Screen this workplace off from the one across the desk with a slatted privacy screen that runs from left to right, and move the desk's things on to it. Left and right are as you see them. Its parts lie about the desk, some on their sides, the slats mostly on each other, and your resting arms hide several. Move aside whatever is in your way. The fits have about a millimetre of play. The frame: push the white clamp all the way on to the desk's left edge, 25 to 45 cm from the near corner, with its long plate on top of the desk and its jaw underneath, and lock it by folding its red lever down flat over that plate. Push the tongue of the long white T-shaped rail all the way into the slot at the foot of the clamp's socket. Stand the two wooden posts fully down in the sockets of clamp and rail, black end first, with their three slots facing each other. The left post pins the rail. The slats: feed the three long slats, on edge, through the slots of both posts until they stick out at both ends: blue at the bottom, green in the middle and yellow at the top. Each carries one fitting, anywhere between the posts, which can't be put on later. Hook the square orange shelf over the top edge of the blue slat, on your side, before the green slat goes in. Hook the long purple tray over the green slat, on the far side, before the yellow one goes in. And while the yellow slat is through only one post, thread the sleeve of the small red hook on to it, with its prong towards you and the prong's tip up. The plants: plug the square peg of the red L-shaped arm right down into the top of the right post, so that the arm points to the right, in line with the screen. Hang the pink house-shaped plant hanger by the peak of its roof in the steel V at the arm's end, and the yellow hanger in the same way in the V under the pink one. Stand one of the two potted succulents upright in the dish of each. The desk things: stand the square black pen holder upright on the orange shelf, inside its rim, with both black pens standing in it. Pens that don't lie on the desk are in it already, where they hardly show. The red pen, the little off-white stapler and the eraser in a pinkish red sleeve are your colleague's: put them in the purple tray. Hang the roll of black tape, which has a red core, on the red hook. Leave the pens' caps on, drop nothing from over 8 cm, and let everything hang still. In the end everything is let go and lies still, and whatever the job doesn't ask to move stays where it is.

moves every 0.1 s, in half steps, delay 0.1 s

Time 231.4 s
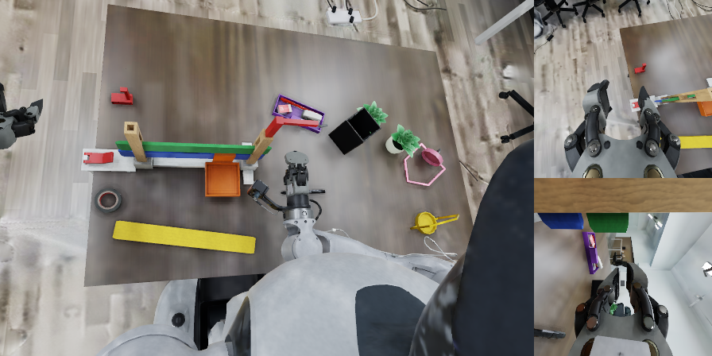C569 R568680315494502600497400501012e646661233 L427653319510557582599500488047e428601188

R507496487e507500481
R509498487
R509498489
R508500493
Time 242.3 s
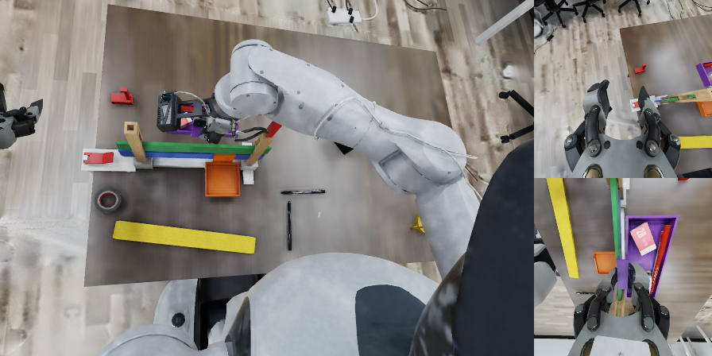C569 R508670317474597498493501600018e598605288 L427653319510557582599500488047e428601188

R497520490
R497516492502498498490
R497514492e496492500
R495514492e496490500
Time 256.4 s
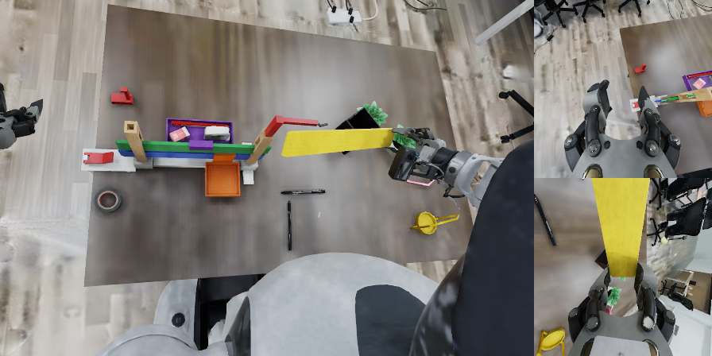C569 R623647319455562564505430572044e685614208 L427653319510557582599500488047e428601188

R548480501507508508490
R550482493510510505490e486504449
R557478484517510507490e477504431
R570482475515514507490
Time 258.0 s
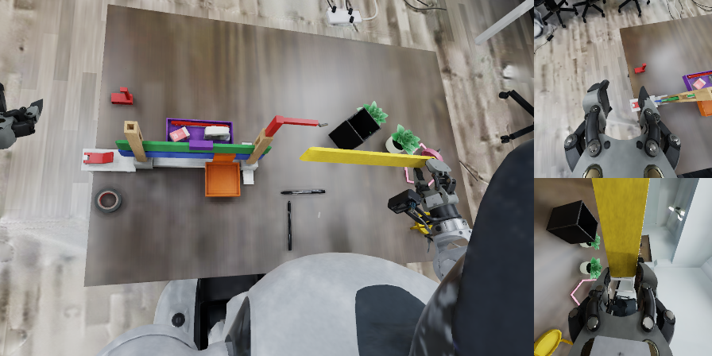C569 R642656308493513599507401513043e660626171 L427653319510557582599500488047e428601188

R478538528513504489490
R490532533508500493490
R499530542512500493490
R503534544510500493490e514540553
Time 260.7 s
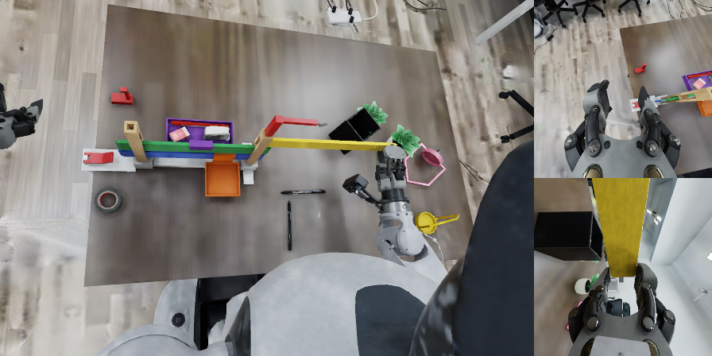C569 R629671321494500600498400500043e657647188 L427653319510557582599500488047e428601188

R452500497
R448500498
R438498496e493514515
R430498497e493516521
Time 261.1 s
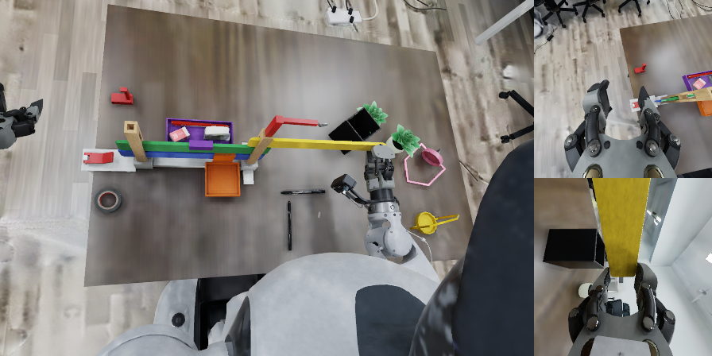C569 R618671320495500600498400500043e654650189 L427653319510557582599500488047e428601188

R430498497
R442498498
R454498497
R472498500e512502521
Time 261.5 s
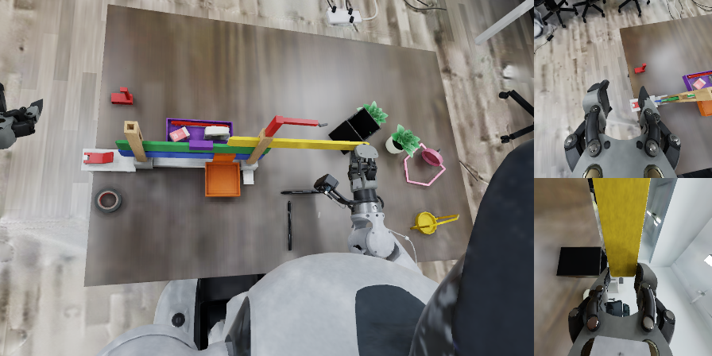C569 R608671320495500600498400500043e653653192 L427653319510557582599500488047e428601188

R478498500e520498527
R476496500
R476498500
R482498499
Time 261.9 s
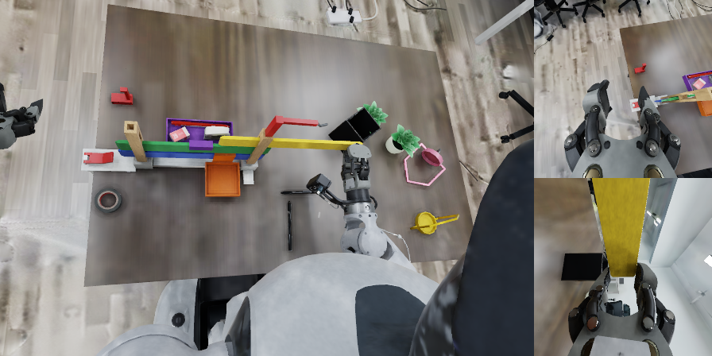C569 R604671320494500600498400500043e654653195 L427653319510557582599500488047e428601188

R484500499e516500523
R484500499e522498529
R480496501
R482498501
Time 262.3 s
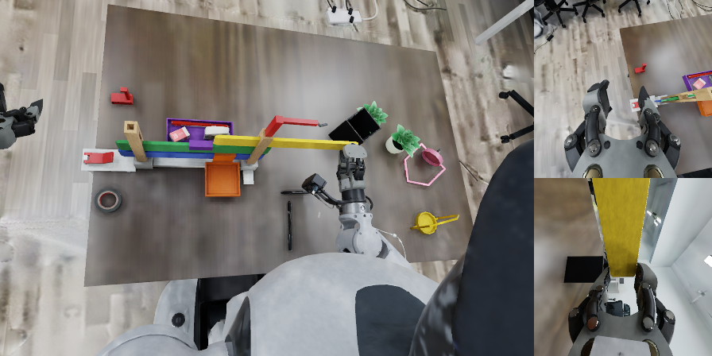C569 R601671320494500600498400500043e655654198 L427653319510557582599500488047e428601188

R490498501
Re515496515
Re517494515
hold
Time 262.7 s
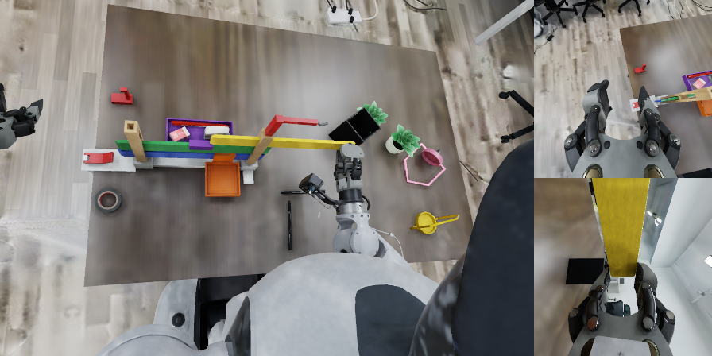C569 R600671320494500600498400500043e655654199 L427653319510557582599500488047e428601188

hold
hold
hold
L511504513496486494495
L520508525491472489495
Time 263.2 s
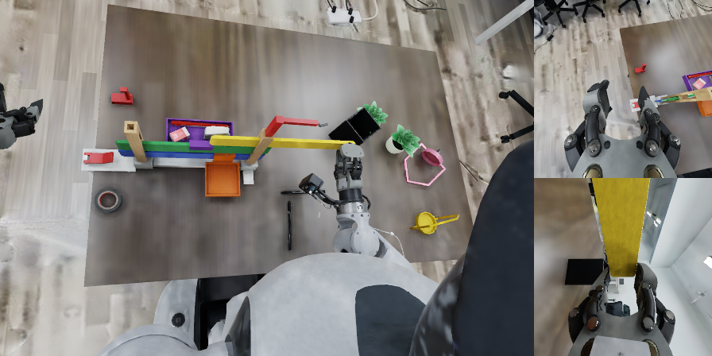C569 R600671320494500600498400500043e656654200 L426653320506558581600498494046e427600190

L538514529491472487500
L536522530491472487500
L536528528491472485500
L536528530491472485500
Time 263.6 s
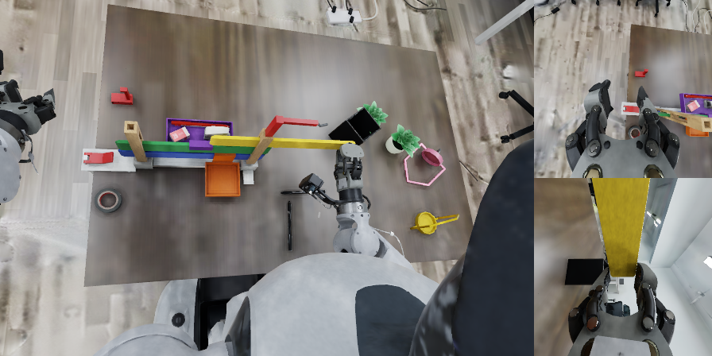C569 R600671320494500600498400500043e656654200 L432657326494563577598487518043e425597199

L534530530491472487500
L534530530489472487500
L532532528489472487500
L528530530491470489500
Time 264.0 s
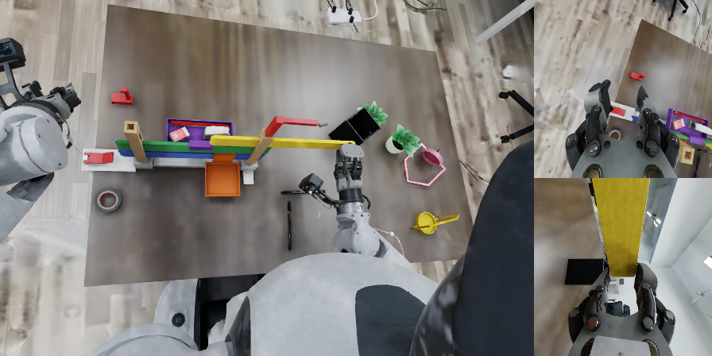C569 R600671320494500600498400500043e656654200 L438663332484569571589478541043e424590215

L526536526489470489500
L528536528489470487500
L528536530491470487500
L528536530491470487500
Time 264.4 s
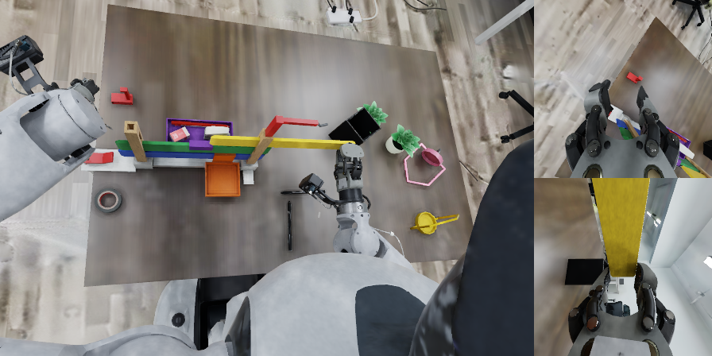C569 R600671320494500600498400500043e656654200 L443671338475577559571473565043e428586235

L528536528489470487500
L528536530489470487500
L528536530491470487500
L526538530491468487500
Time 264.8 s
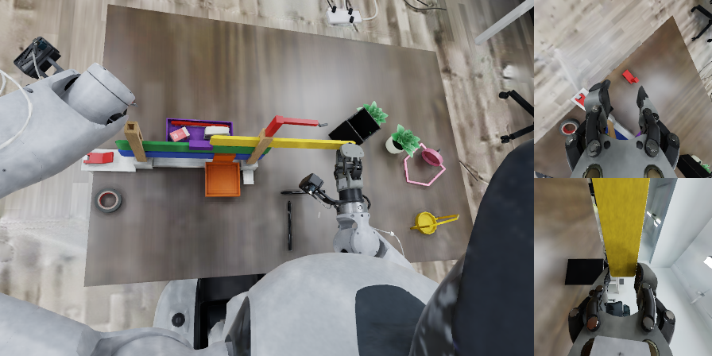C569 R600671320494500600498400500043e656654200 L448678343471583547551472581043e434588249

L528540528491468487500
L528540530491470487500
L528540530491470487500
L526540530491468487500e556514560
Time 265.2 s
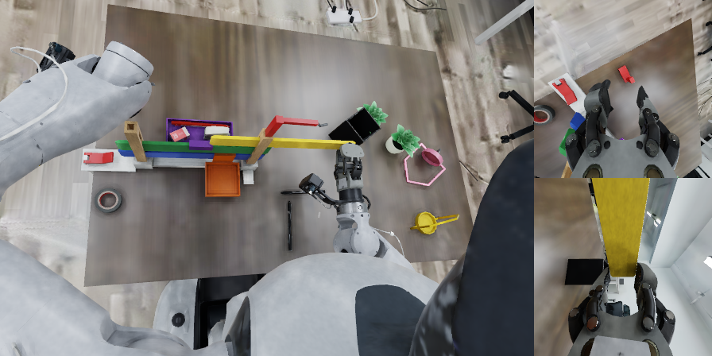C569 R600671320494500600498400500043e656654200 L454686349471589534528474592043e443593261

L526540528491470487500e558514556
L518534525493474490500
L513528519495480492500
L511524513496486494500
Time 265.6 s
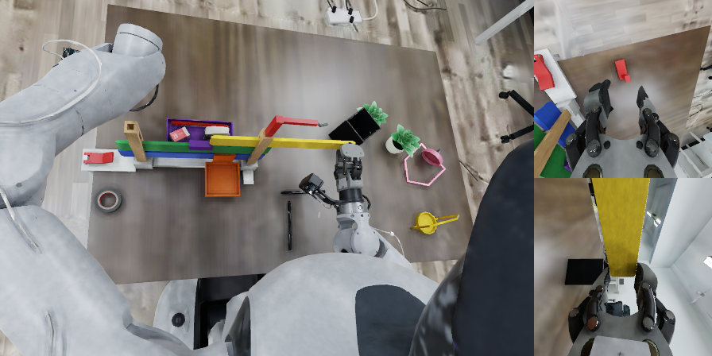C569 R600671320494500600498400500043e656654200 L457692353473593526511476597043e451596269

L509522511496488494500
L509520509496490496500e531504520
L509516507498492496500e527500518
L505510508500494498500
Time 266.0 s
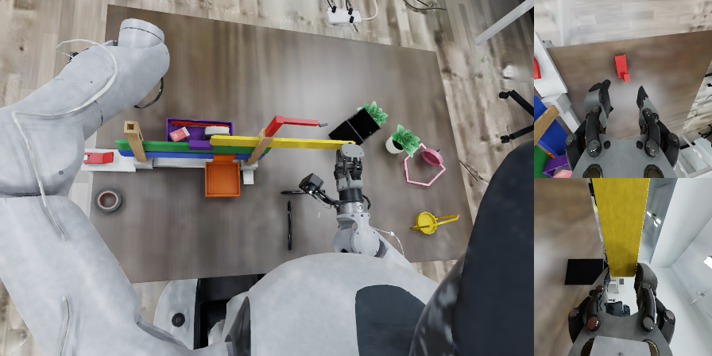C569 R600671320494500600498400500043e656654200 L459696355474594521503479598043e457598272

L502510506500494498500
L504514506498494498500
L506514506498492498500
L506508504
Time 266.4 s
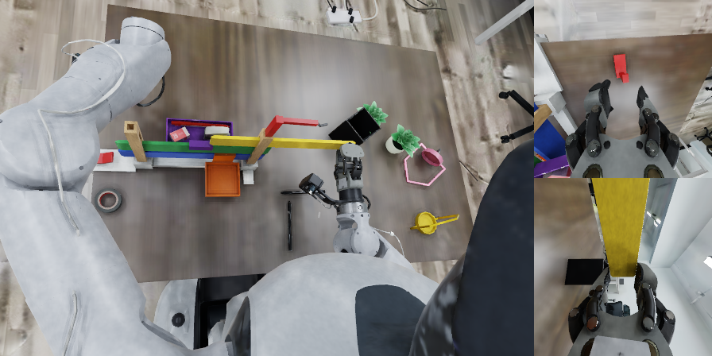C569 R600671320494500600498400500043e656654200 L459698356475595519498479598043e460599274

L504504502e511494507
Le508490505
L498498502
hold
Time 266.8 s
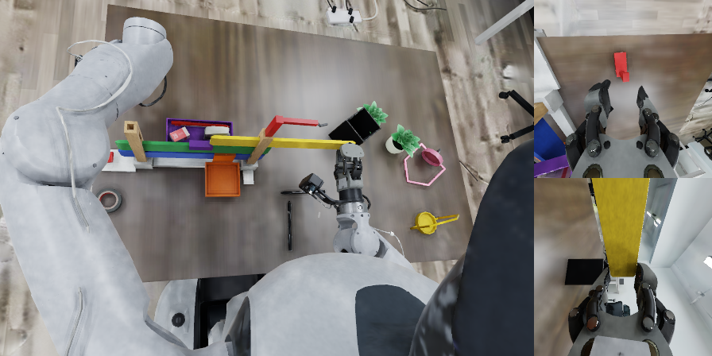C569 R600671320494500600498400500043e656654200 L460699356475595519497480598043e462600275

hold
hold
L496512504
L492526507
L488534505
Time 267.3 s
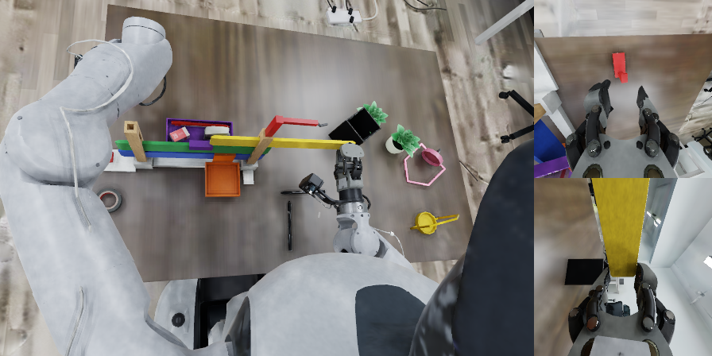C569 R600671320494500600498400500043e656654200 L459702357475595519497479598043e464602276

L488532503
L490528503
L490528503
L494520500
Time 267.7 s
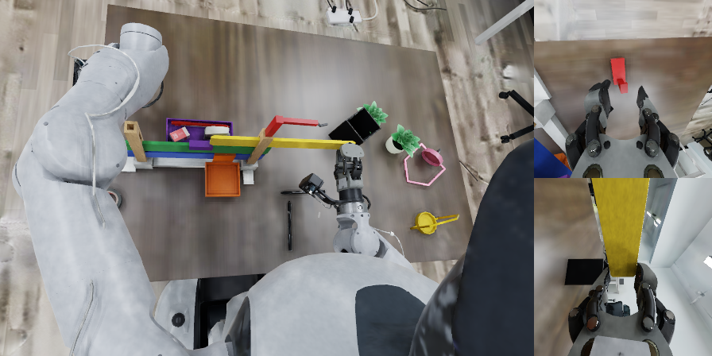C569 R600671320494500600498400500043e656654200 L457707358475595519497479598043e466605276

L496514498
L498506498500502500460
L500504498500502500460
L498502498500500500471e504494504
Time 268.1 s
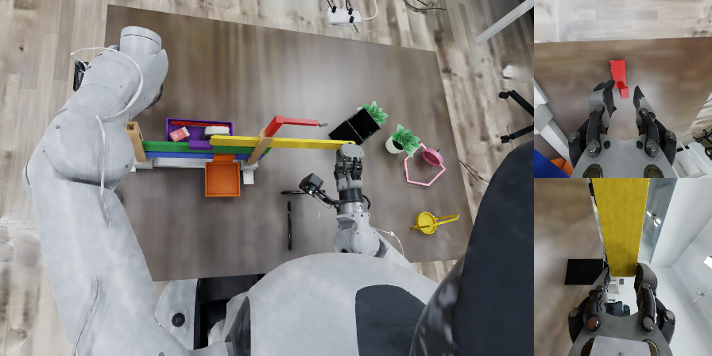C569 R600671320494500600498400500043e656654200 L457708358475595520497479598014e468607277

L498500500500500500487
L498500500498500502487
L498500500500500500487
L500486498
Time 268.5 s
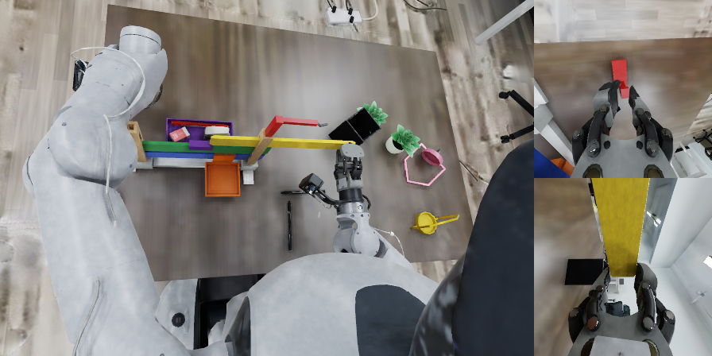C569 R600671320494500600498400500043e656654200 L457708358475595519498479598014e467604277

L498472496
L496448502
L500436502
L500458504
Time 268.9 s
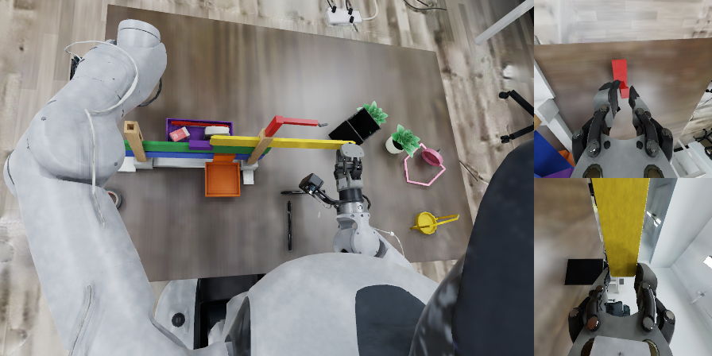C569 R600670320494500600498400500043e656654200 L457699358475595520497479598014e464600276

L500484502
hold
hold
hold
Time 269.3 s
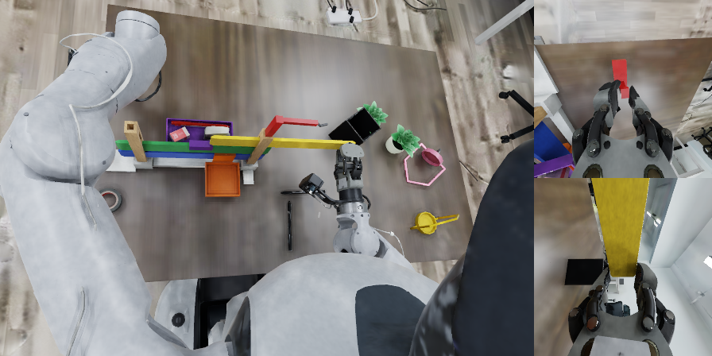C569 R600670320494500600498400500043e656654200 L457698358475595520498479598014e462596275

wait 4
L506456494496506504490
L509410487495512508490
L519394487495522514490
L522408476493528519490
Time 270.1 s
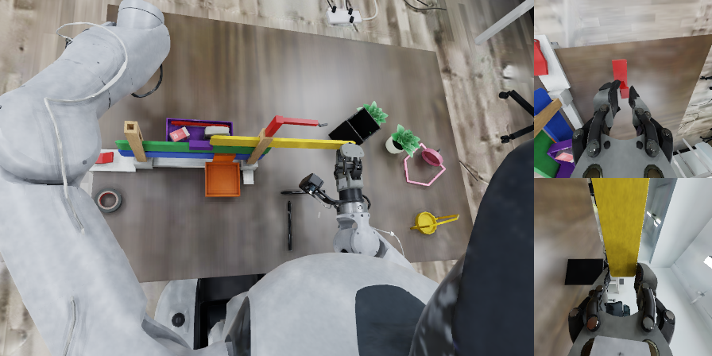C569 R600670320494500600498400500043e656654200 L458684355471594518507483598014e460589274

L528430470493532521490
L526440470495532520490
L528456468497534518490e503436488
L528462468499534518490e509432485
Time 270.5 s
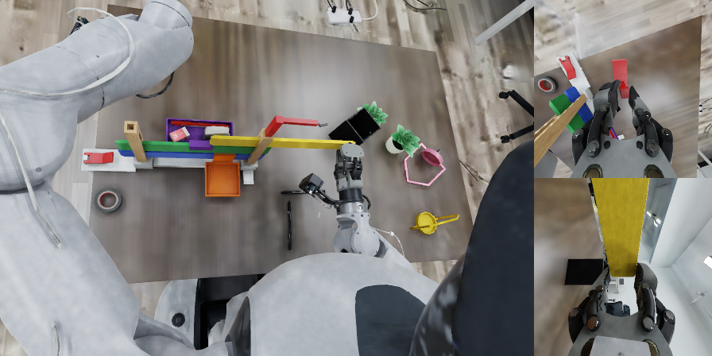C569 R600670320494500600498400500043e656654200 L465671348462590524534490593013e457576270

L526466466501534520490
L530470468505536518490
L530478464507536514490
L530482464509534513490e504450478
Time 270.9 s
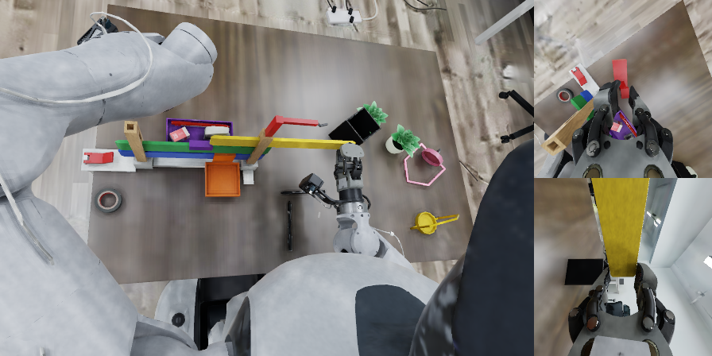C569 R600670320494500600498400500043e656654200 L470666343459584536555492583013e457567267

L531488462513532511490e511448481
L527486462515534513490
L527492460517532513490
L529496462519530511490
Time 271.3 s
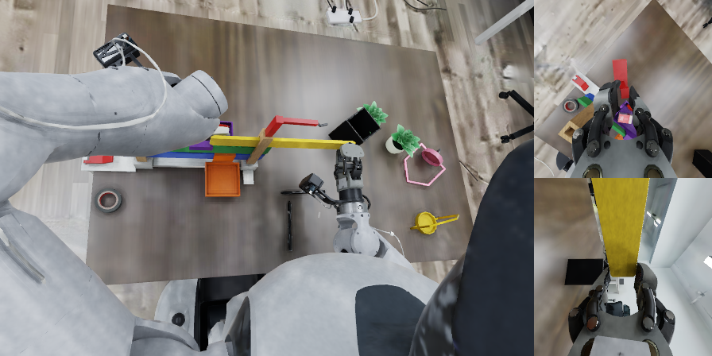C569 R600670320494500600498400500043e656654200 L478663335463574557576488564013e456561263

L531502460521528509490
L529502460523526508490e500504502
L529508458523524510490e505512512
L529510458523524510490
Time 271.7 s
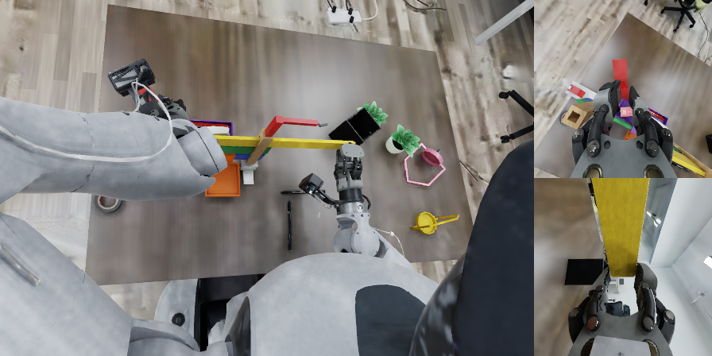C569 R600670320494500600498400500043e656654200 L483661330470560574586483548013e455562263

L531516458523524510490
L529516458525522510490
L529518458525520510490
L525518460525520510490
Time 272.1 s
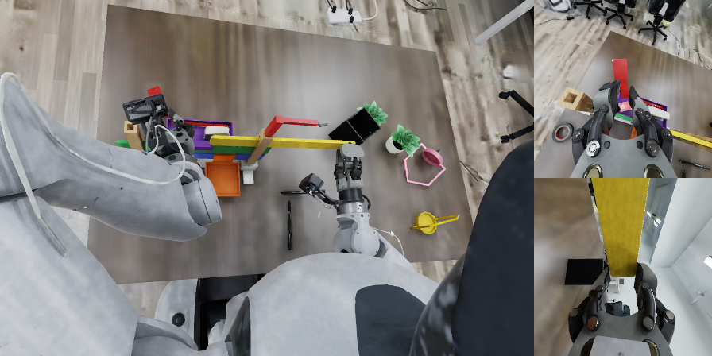C569 R600670320494500600498400500043e656654200 L491661322482539590595482527013e450578263

L518520473513512507490
L508520469516504505490e354714366
L504516468528504504490e415680378
L507526459529510510490e465636406
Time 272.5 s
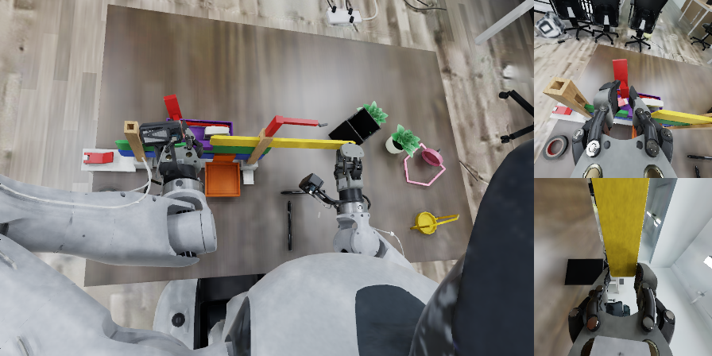C569 R600670320494500600498400500043e656654200 L496661318489520597598485514013e437604251

L513530457527512510490
L517528461527512512490
L522524464527514514490
L524526466527514514490
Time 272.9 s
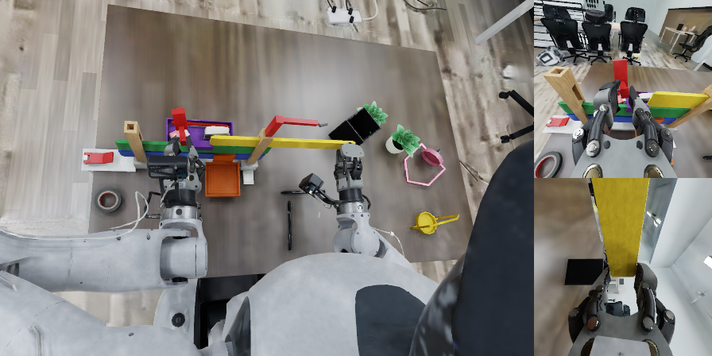C569 R600670320494500600498400500043e656654200 L500664312497500600600491503013e435620240

L526526468529514514490e513560459
L524534468527512512490
L518540473521510511490
L515532479517508509490
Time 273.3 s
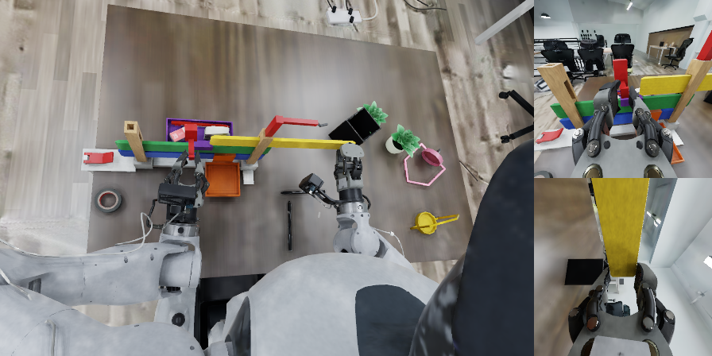C569 R600670320494500600498400500043e656654200 L505669305509479597600502491013e438631234

L512524493508504505490
L512522503
L515516507e511520483
L513514507e508520477
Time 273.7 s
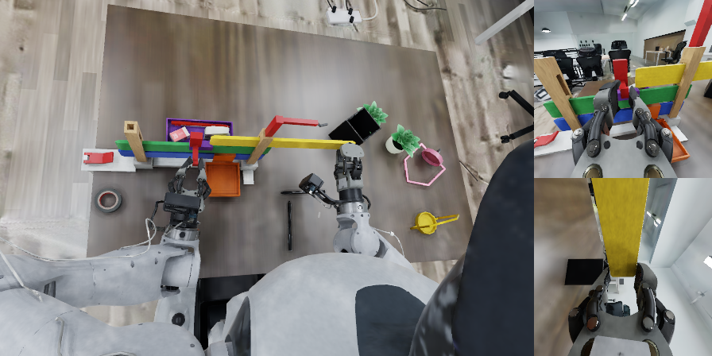C569 R600670320494500600498400500043e656654200 L507672306511476597599504490013e441635232

L506514504
L508514503
L510514505
L510510505e508518477
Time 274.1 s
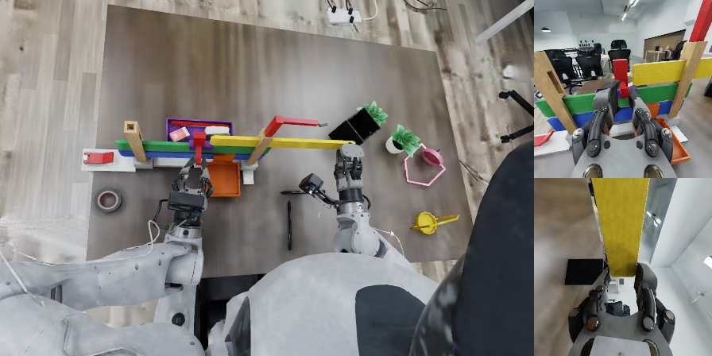C569 R600670320494500600498400500043e656654200 L509674307510476597599504490013e442638229

L506506502e504514476
L498506498
L500504498
hold
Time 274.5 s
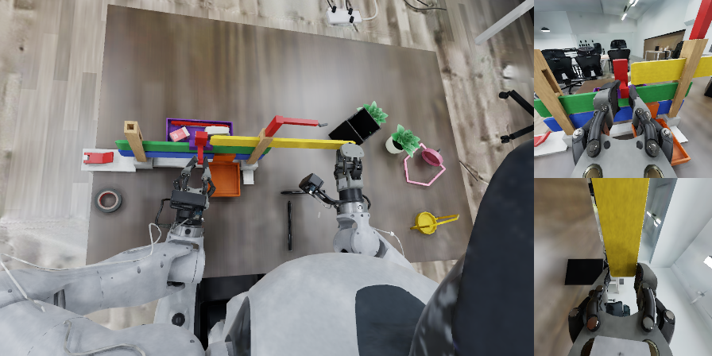C569 R600670320494500600498400500043e656654200 L509675307510477597599504491013e443640227

L502504498
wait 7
L506502502498498500490
R500500498 L510504501498494498490
R494500498 L508502501
R488500499e512498521 Le504512474
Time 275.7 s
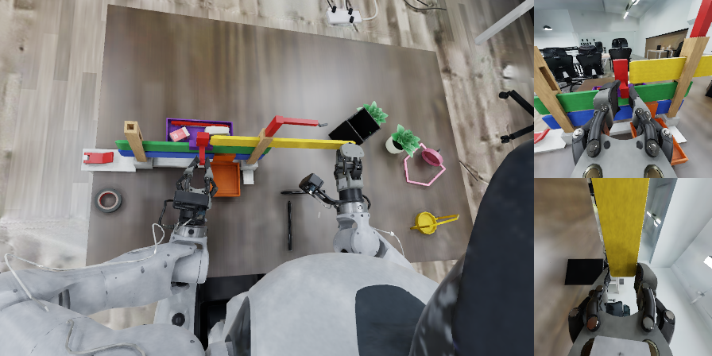C569 R599671319495500600498400500043e656654201 L511675307508477597600503492013e444642226

R484502499e512500525 Le502510468
R482498499 L494504498
R478500500 L496502498
R474500498
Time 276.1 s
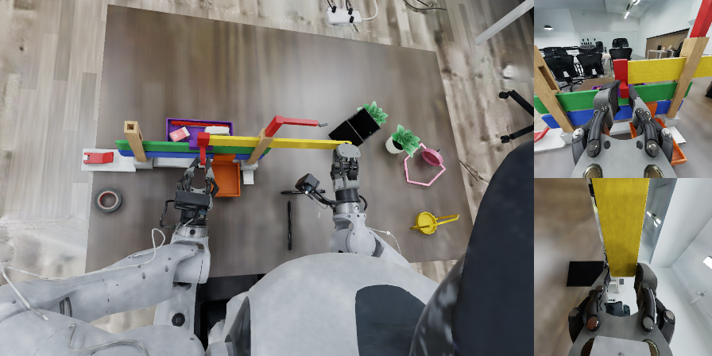C569 R595670319494500600498400500043e656655205 L510675307507478597600503493013e445643222

R468502498e494510524
R464502499e494512530 Le502508476
R450498499 Le504508472
R442500496 L496502500
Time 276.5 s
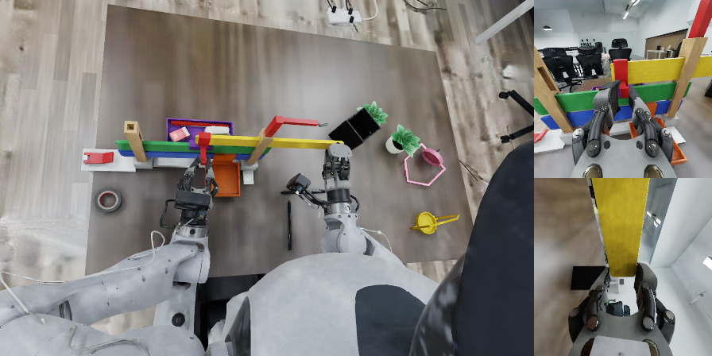C569 R587670319494500600498400500043e652658208 L510675307508478597600503493013e445644221

R436502496
R436502496e466522536
R440500496e475518546
R446498500 Le505506482
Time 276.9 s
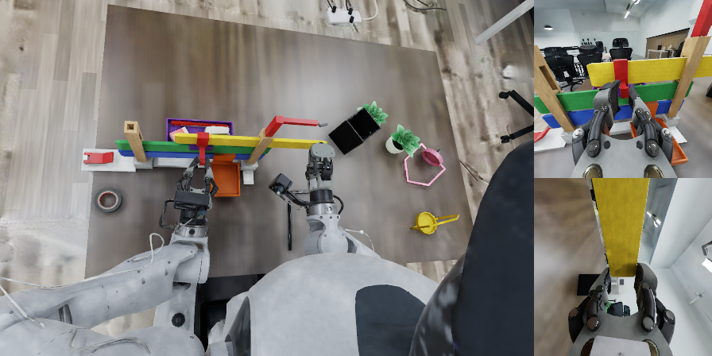C569 R577671318495500600498400500043e646662211 L510675307507478597600503493013e445644219

R458498499 Le505508480
R476500500
R480500499e503500540
R480500499e505500550
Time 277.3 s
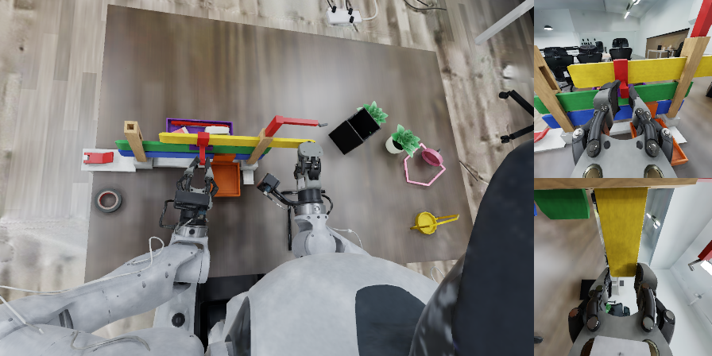C569 R571671317495501600499400501043e643664216 L510675307507477597600503493013e446645217

R478496502
R482498499
R484498499e498500532 Le505506484
R484500499e501498540 Le505506482
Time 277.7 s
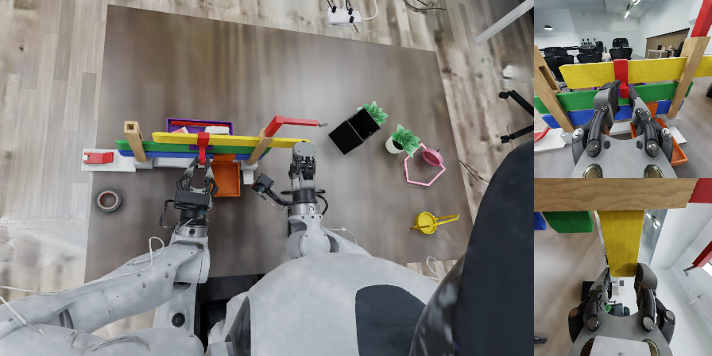C569 R567671317495501600498400500043e643664222 L510675307508477597600503493013e446645216

R484498501
R486498501
R492500501
Re501498510
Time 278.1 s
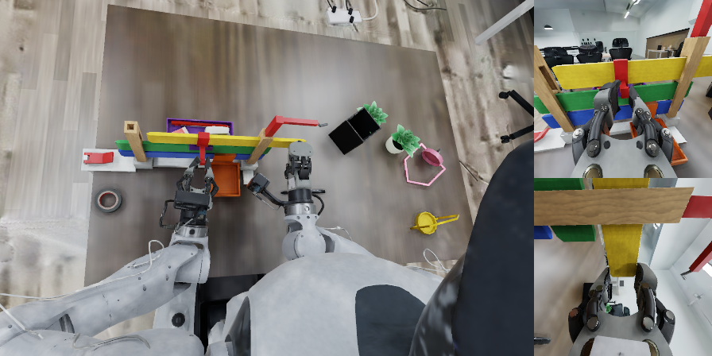C569 R565671317494500600498400500043e642664226 L510675307507478597600503493013e446645214

Re503498510
hold
hold
hold
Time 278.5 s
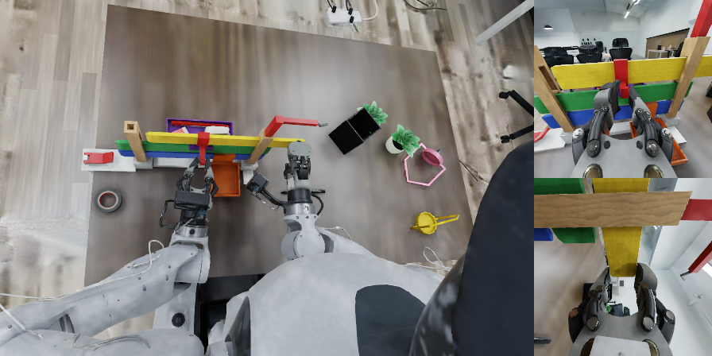C569 R565671317494500600498400500043e642664227 L510675307507478597600503493013e446645214

L500500500500500500522
L500500500500500500522
L500500500500500500518
hold
hold
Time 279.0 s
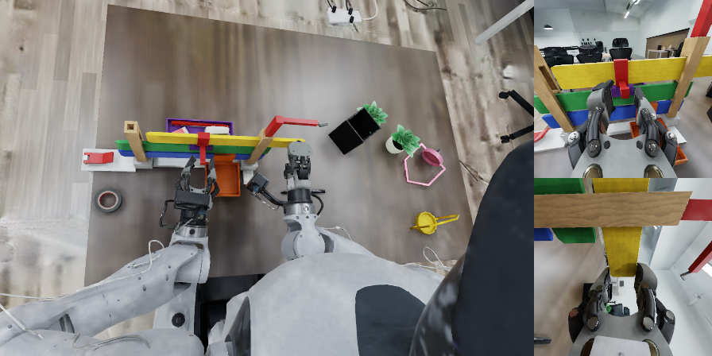C569 R565671317494500600498400500043e642664227 L510675307507478597600503493033e446646214

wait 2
L499504488
L498506478
L499506482
L499504486
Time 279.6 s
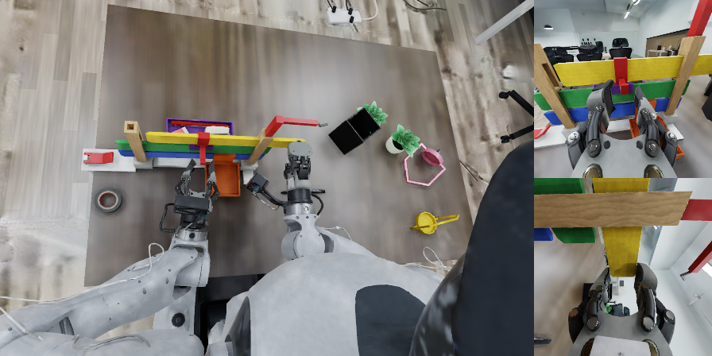C569 R565671317494500600498400500043e642664227 L510676304507478597600502493033e446646212

L497502486
L497504484e502502472
L497504484e504502470
L495506484
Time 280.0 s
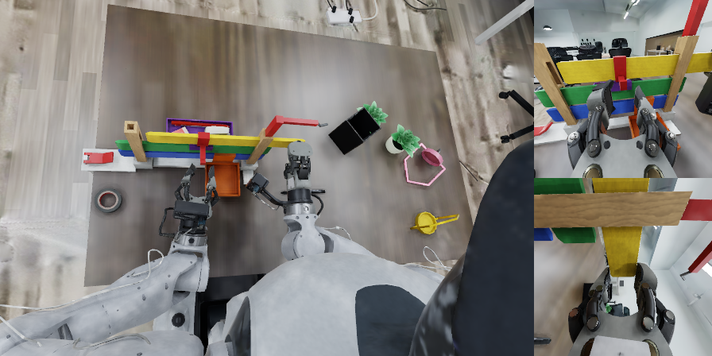C569 R565671317494500600498400500043e642664227 L510677301508478597600503493033e447646209

L497504486
L497502492
hold
Le503502490
